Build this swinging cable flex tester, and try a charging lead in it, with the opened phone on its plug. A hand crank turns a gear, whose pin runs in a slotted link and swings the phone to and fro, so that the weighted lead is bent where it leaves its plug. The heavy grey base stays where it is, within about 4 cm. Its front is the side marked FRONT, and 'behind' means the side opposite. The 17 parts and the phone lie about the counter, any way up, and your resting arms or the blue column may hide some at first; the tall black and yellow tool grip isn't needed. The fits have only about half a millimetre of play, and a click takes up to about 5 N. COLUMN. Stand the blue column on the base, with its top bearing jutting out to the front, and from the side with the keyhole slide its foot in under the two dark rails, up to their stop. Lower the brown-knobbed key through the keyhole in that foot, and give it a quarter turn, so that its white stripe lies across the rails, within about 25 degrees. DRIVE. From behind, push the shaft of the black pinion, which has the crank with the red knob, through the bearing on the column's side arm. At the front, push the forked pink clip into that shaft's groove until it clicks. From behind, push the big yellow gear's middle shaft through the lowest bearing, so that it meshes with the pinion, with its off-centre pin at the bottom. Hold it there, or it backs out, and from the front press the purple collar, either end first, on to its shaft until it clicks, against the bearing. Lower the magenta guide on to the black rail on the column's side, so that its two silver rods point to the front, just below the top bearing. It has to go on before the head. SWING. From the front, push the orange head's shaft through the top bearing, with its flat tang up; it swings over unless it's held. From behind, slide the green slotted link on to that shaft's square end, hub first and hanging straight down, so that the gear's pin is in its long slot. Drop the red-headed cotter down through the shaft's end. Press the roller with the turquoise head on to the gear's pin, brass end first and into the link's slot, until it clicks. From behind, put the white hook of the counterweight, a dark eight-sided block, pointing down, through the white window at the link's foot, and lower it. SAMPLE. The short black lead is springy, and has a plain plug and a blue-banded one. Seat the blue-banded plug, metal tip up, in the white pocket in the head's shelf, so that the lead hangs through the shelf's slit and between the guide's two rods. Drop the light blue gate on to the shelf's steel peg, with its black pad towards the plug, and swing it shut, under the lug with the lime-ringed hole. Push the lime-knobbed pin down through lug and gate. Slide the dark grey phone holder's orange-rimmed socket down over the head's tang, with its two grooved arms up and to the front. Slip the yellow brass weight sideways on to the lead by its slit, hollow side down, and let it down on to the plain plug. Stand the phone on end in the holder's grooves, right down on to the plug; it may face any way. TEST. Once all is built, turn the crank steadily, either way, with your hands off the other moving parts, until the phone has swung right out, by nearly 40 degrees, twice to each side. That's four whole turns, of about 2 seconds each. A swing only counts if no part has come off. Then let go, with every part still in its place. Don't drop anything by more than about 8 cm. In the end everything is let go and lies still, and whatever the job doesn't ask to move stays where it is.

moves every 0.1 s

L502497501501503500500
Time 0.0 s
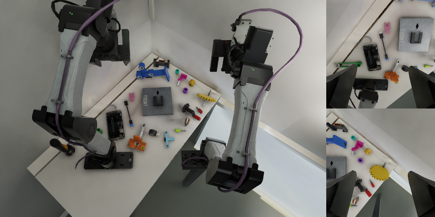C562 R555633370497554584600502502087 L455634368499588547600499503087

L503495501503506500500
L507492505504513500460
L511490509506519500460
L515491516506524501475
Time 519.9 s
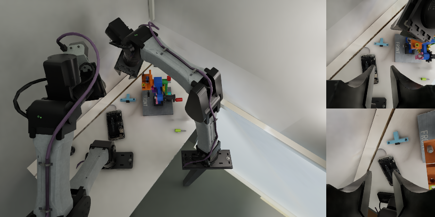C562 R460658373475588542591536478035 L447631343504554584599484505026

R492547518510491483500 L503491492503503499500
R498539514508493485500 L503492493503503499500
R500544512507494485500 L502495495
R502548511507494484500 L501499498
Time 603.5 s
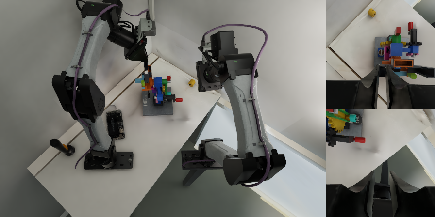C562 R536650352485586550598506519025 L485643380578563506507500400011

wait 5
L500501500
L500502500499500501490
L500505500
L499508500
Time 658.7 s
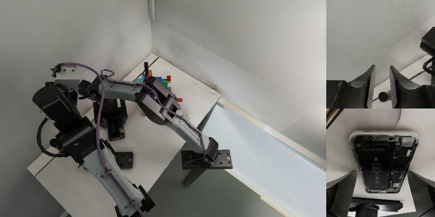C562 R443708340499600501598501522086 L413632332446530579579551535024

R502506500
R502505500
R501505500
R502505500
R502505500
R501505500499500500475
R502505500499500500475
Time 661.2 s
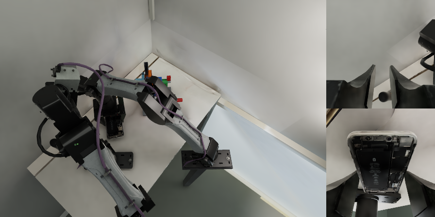C562 R444701341500600501598499522075 L413632332446530579579551535024

R500489499
R500491499
R498492500
R497492501
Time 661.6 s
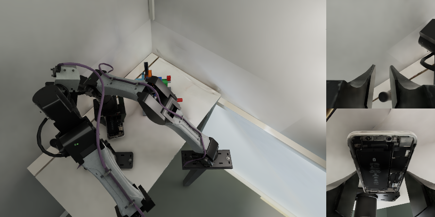C562 R444700340502600500598499522075 L413632332446530579579551535024

R497493501
R498494500
R498495500
R498496500
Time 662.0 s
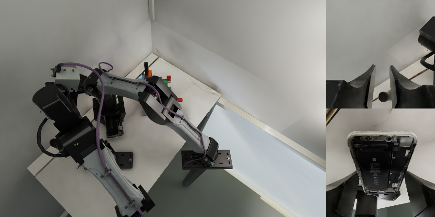C562 R444699340500600501598500522075 L413632332446530579579551535024

R499499500
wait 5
R500499503502500502490
R500495506504500504490
R502488512509500507490
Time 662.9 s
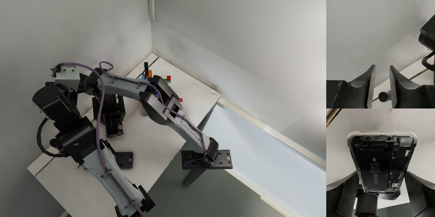C562 R444697341498600502598502522075 L413632332446530579579551535024

R503483519513500510490
R503476525517499513490
R501472531520497515490
R499469533522494516490
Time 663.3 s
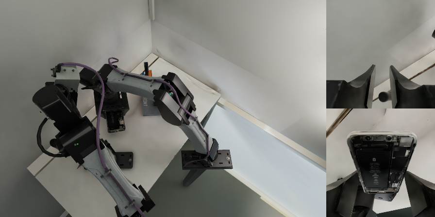C562 R447688344486598515597510523075 L413632332446530579579551535024

R497467534523492516490
R496465532523489516490
R495464532523487516490
R495462530523485515490
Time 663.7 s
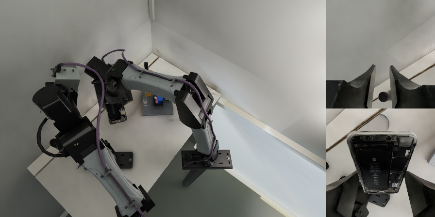C562 R449676350469590529591520535075 L413632332446530579579551535024

R494461528522484515490
R493459526522483515490
R493459524521481516490
R492458521520479516490
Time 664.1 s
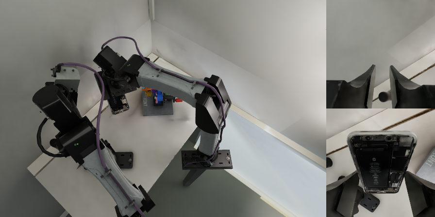C562 R451663355453579538582524552075 L413632332446530579579551535024

R491457519519478517490
R490456517519477518490
R491457514518476518490
R493457512518475518490
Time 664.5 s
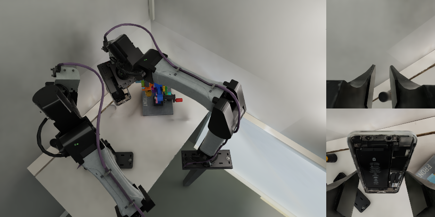C562 R454651359436568537568526568075 L413632332446530579579551535024

R493456511518474519490
R495456510518473520490
R496456509518473520490
R499457508519473521490
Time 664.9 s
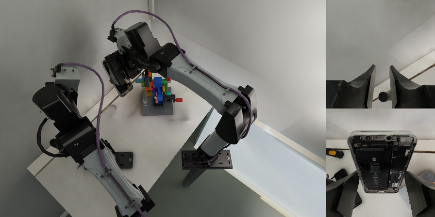C562 R458641362421554530550527582075 L413632332446530579579551535024

R501457506519473522490
R506459505520473522490
R509459505520472523490
R515461505521473523490
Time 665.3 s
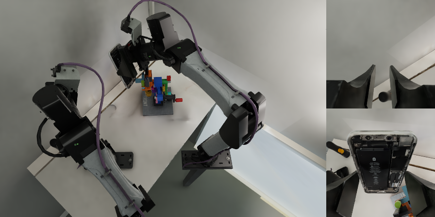C562 R464632365409537519530526592075 L413632332446530579579551535024

R519464504522473523490
R523469503523475523490
R522473501522477521490
R518477499520480518490
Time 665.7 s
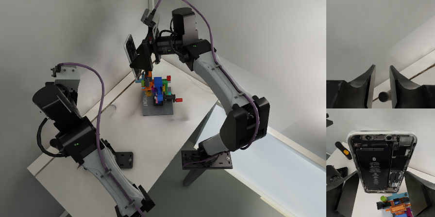C562 R473626368402518508512520597075 L413632332446530579579551535024

R515480498519482515490
R513484498518485512490
R512488498516487510490
R511491499513490509490
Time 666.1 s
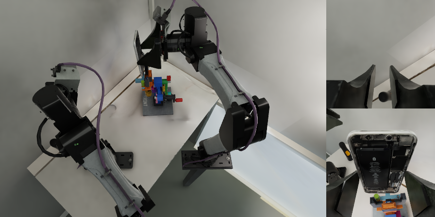C562 R478623369400507501501511599075 L413632332446530579579551535024

R509494499511491507490
R508497499510493506490
R508498500510493505490
R507500500508495504490
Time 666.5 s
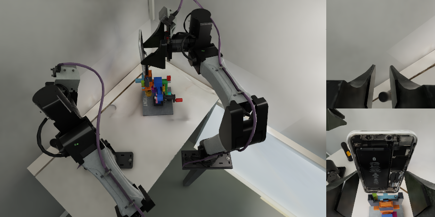C562 R481622369400502497497506600075 L413632332446530579579551535024

R505501501507495503490
R503504501506496502490
R502505501505497502490
R502506502504498501490
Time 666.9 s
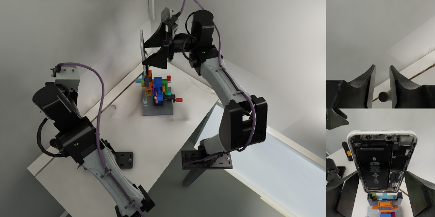C562 R482622369400500495495504600075 L413632332446530579579551535024

R502505503504498501490
R501503503504498501490
R501503503504498501490
R501504503504498501490
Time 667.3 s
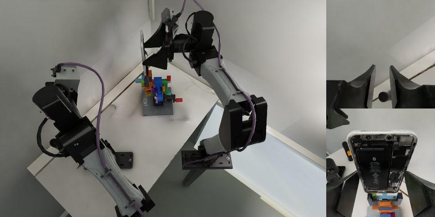C562 R482622369400500494494502600075 L413632332446530579579551535024

R501504504503499501490
R501504504
R500503504
R499504504
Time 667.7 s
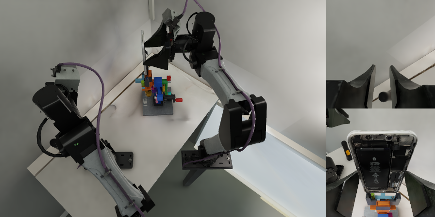C562 R482622369400499493493499600075 L413632332446530579579551535024

R499505504
R499504503
R500503501
hold
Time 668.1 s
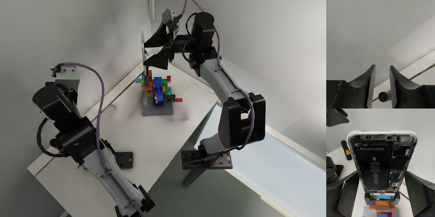C562 R482623369400499493493500600075 L413632332446530579579551535024

hold
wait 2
R501501501
R503504502500500500490
R503506502
